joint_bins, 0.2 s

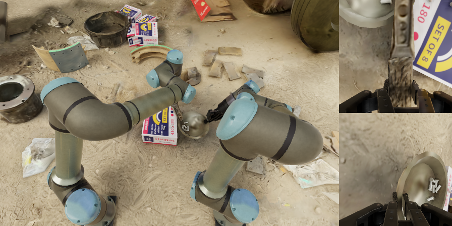R joints 64 -79 116 -101 -62 -47, 448 -240 99, -16 60 -79, -20 76 62, 12. L joints 47 -63 85 -114 -87 -63, 587 -38 147, 6 2 -100, -35 94 0, 38. Camera -96 1 991, 56 -3 -83, -1 -100 3

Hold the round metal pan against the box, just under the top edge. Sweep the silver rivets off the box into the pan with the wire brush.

128 128 128 128 128 128 0 131 117 144 122 127 146 0
